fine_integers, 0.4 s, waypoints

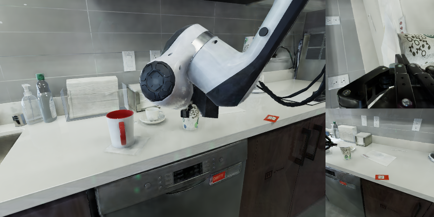R 556 73 137, 69 -64 -34, -25 23 -94, 2. Camera 37 400 302, 88 -37 -31, -40 -92 -4
55612,7342,13683,-8991,20636,-14495,170

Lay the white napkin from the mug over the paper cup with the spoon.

55255,7647,13684,-9044,20705,-14448,4576
